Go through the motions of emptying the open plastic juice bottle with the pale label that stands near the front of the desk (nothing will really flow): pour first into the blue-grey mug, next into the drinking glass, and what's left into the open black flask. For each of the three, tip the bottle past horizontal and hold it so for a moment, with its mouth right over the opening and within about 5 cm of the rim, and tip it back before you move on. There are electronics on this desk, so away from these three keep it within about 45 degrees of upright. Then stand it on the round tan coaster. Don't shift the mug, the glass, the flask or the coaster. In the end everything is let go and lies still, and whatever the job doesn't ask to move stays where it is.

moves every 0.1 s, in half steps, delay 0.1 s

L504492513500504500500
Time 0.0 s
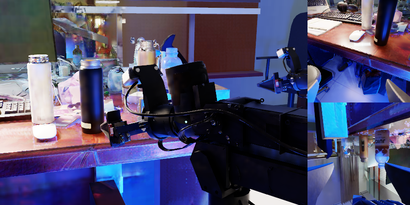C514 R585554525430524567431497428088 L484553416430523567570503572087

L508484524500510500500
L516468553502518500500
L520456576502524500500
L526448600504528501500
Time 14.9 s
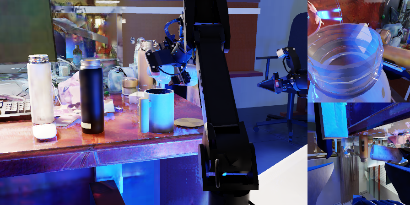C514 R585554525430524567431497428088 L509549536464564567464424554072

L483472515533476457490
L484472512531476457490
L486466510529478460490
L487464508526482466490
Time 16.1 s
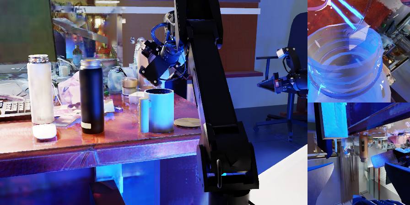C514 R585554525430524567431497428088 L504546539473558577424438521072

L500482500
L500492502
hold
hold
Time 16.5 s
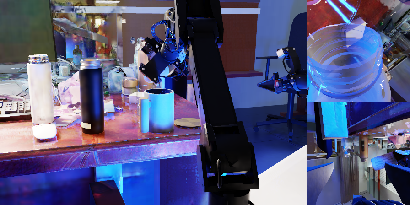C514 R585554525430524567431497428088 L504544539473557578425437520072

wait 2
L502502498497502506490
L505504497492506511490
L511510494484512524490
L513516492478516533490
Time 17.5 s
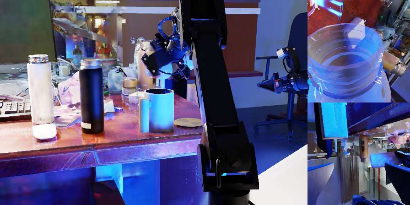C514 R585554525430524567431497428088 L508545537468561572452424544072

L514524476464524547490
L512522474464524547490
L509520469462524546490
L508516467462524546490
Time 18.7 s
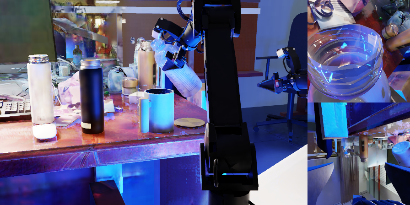C514 R585554525430524567431497428088 L508534516444565552529456585072

L403428423490492523490
L394446428495484515490
L385472432506478503490
L382492432511476496490
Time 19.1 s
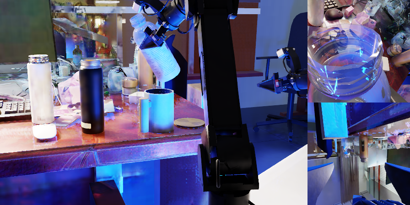C514 R585554525430524567431497428088 L488519501434559547527460588072

L402510445519476483490
L423518461526478476490
L456522483533480469490
L472520495538482466490
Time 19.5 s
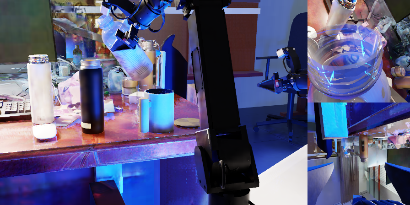C514 R585554525430524567431497428088 L472521492435561546507445583072

L485514506541482462490
L489510508541480462490
L490508511539480462490
L492508511537482459490
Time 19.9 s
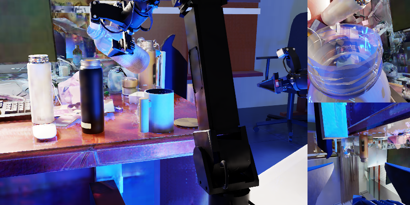C514 R585554525430524567431497428088 L469522494443562555483426566072

L494504511537482459490
L494502511537482458490
L494498511537482458490
L494496511535482457490
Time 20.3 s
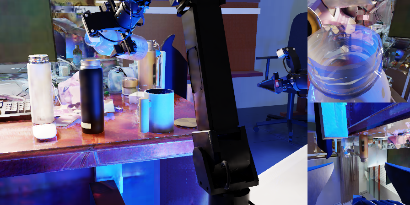C514 R585554525430524567431497428088 L468521496452561563457421544072

L492496509534482455490
L493494507534484455490
L493494507529486458490
L495494505526488464490
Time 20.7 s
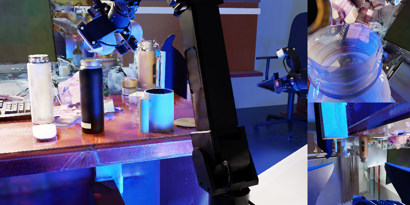C514 R585554525430524567431497428088 L466520497460559570436427524072

L497498504519492473490
L499500504513494480490
L499502504506498489490
L500504502
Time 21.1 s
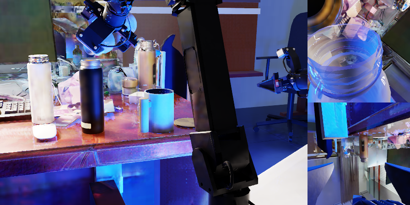C514 R585554525430524567431497428088 L465519497464557574424436512072

L500504502
L502506500
L502506500
L500506500
L500506500
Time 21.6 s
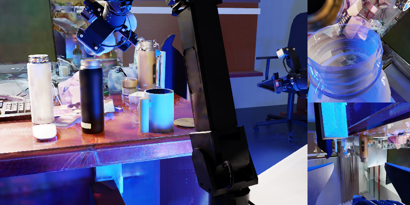C514 R585554525430524567431497428088 L466518498465557575423437512072

L500506500
L500506500
hold
hold
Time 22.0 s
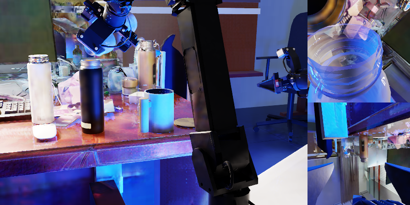C514 R585554525430524567431497428088 L466519497465557575423437512072

hold
L502502500497502506490
L502504500494504511490
L502504498486506522490
L505504497482508534490
L507508495475512540490
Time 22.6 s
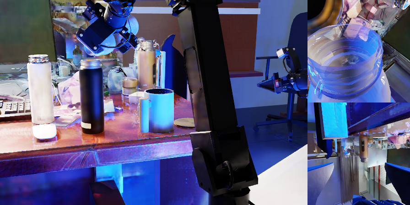C514 R585554525430524567431497428088 L466520497462558572431430519072

L506508491472514544490
L504502490470516548490
L504500488470516548490
L504496487470516548490
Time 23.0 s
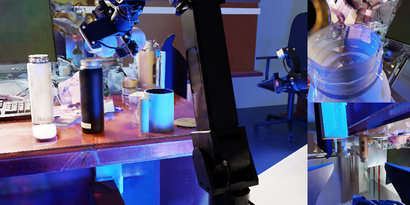C514 R585554525430524567431497428088 L468523497454559566454420539072

L502496486468516547490
L502492488468516547490
L502490488468516547490
L504490487468516547490
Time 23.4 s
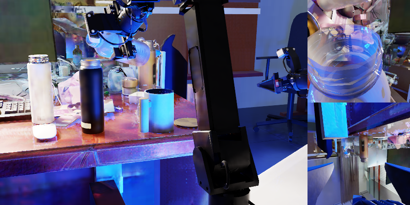C514 R585554525430524567431497428088 L470524495446558561481421559072

L504486487468516547490
L506484489468516547490
L508482491468514545490
L520480499470514546490
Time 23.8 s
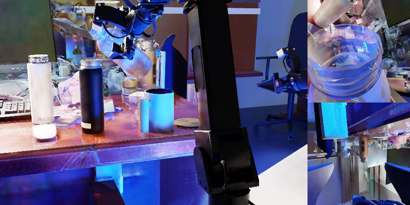C514 R585554525430524567431497428088 L472523494438554556509433574072

L534478506472516546490
L563476521480518545490
L584474532489518545490
L604484535493522539490
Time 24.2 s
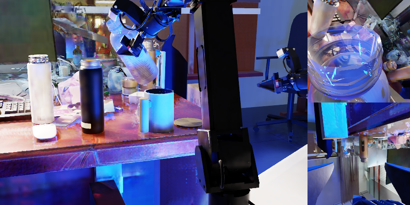C514 R585554525430524567431497428088 L481521498433547558532448579072

L608494532494522536490
L604512521488522537490
L601524517483524540490
L588544506479524541490
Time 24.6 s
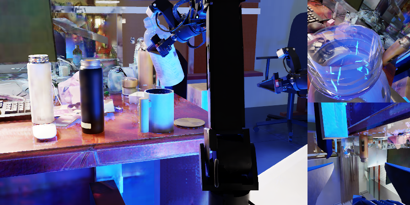C514 R585554525430524567431497428088 L506523504436535569559464572072

L579554499477526541490
L560554492480522535490
L549554488483520530490
L530546489488516522490
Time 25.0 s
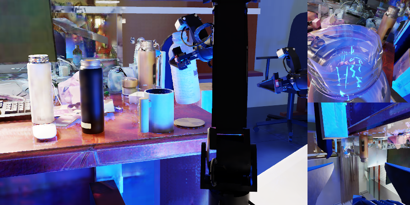C514 R585554525430524567431497428088 L519534504442532575575484565072

L520540491493516517490
L511532494496512513490
L509526495496510510490
L507520497497508508490
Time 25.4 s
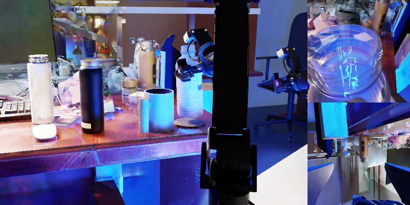C514 R585554525430524567431497428088 L522543502447531579582495557072

L505518497499506508490
L502516498499506506490
L500514498499504506490
L500506500
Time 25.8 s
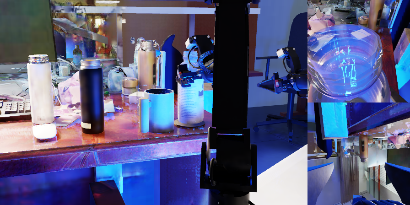C514 R585554525430524567431497428088 L523546501450531581585498553072

hold
L496502497
L496502497
hold
hold
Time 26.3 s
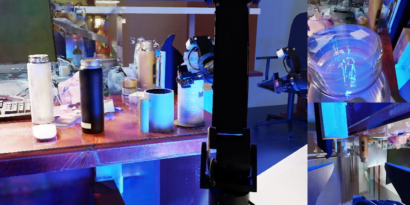C514 R585554525430524567431497428088 L524546501450530581585499553072

hold
hold
hold
hold
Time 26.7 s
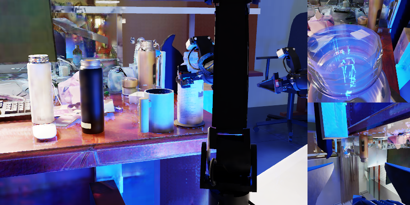C514 R585554525430524567431497428088 L523546501450530581585499553072

hold
hold
L500500500498500500517
L500500500498500500517
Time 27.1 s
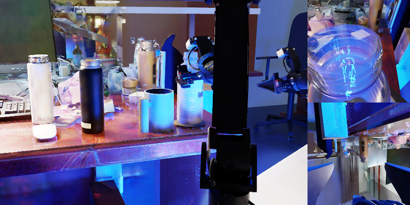C514 R585554525430524567431497428088 L523546501449530581585499553072

L500502500498500500515
hold
hold
hold
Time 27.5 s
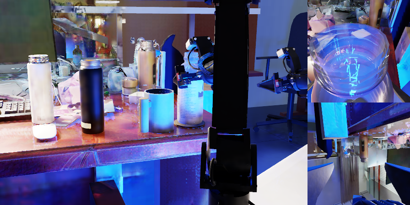C514 R585554525430524567431497428088 L523546501449530581585500553087

hold
L508494491
L513490482
L525476461
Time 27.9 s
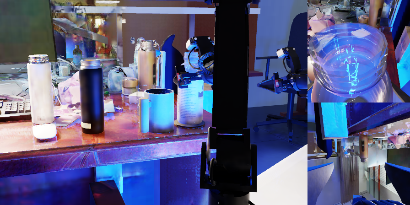C514 R585554525430524567431497428088 L524545500450531581585500553087

L531470446
L539462434
L542462428
L535470435
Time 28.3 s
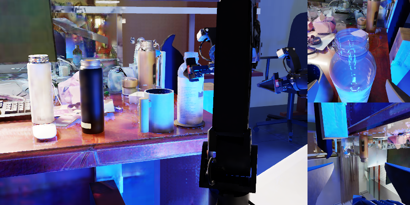C514 R585554525430524567431497428088 L531539491450530581585500552087

L527478446
L511492469
L502500486
L497504493
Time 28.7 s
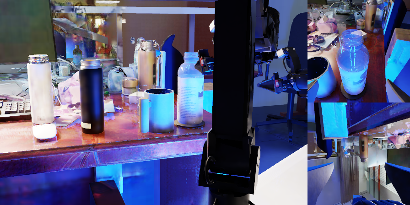C514 R585554525430524567431497428088 L536535483450530581585500552087

L497502495
L496502497
L498502498
hold
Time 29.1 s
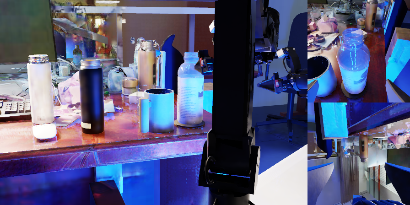C514 R585554525430524567431497428088 L536535482450530581585500553087

hold
hold
hold
hold
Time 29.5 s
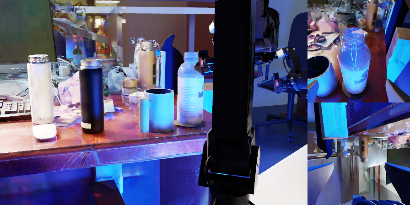C514 R585554525430524567431497428088 L535535482450530581585500553087

hold
hold
hold
hold
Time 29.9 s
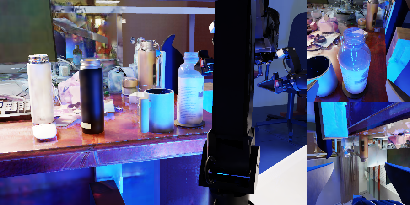C514 R585554525430524567431497428088 L535535482450530581585500553087

hold
hold
hold
hold
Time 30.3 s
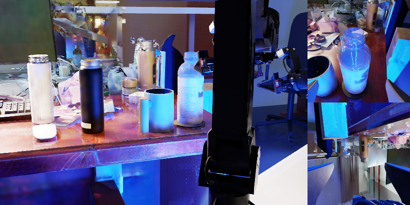C514 R585554525430524567431497428088 L535535482450530581585500553087

hold
hold
hold
hold
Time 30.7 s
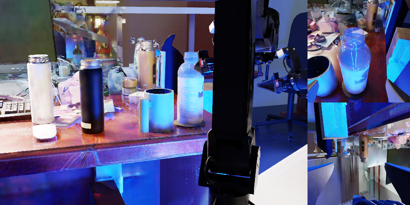C514 R585554525430524567431497428088 L535535482450530581585500553087

done
